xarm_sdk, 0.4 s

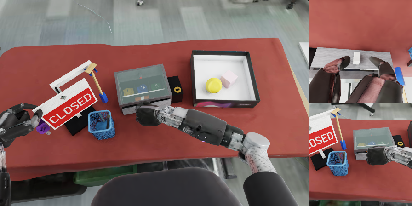R 429 -25 44, 63 14 -77, -22 98 0, 39, tips 19 6 142, 21 70 146, 4 36 88, -12 31 84, -31 31 83. L 397 284 252, 53 -85 -1, 85 52 -8, 5, tips 14 28 138, 12 58 142, 15 37 84, 30 31 80, 47 27 75. Camera 98 -6 766, 46 -7 -89, -16 -99 -1
right.set_servo_cartesian([429.3, -24.8, 44.5, 179.6, 40.1, -167.7])
right.set_gripper_position(325)
right.move_thumb(19.4, 5.6, 141.8)
right.move_index(21.4, 70.2, 146.0)
right.move_middle(4.3, 36.2, 87.6)
right.move_ring(-12.2, 30.8, 84.1)
right.move_little(-30.7, 30.5, 82.9)
left.set_servo_cartesian([396.9, 283.8, 251.6, -94.8, 85.3, -153.1])
left.set_gripper_position(42)
left.move_thumb(13.7, 28.4, 138.3)
left.move_index(11.9, 57.9, 142.1)
left.move_middle(14.5, 37.0, 84.0)
left.move_ring(29.7, 30.7, 80.0)
left.move_little(46.7, 27.0, 75.1)

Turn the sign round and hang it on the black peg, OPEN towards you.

right.set_servo_cartesian([429.3, -24.7, 44.5, 179.7, 40.1, -167.6])
right.set_gripper_position(302)
right.move_thumb(19.4, 5.2, 141.8)
right.move_index(21.4, 70.4, 146.0)
left.set_servo_cartesian([392.9, 281.6, 255.1, -92.5, 85.4, -150.9])
left.set_gripper_position(0)
left.move_thumb(13.7, 28.3, 138.3)
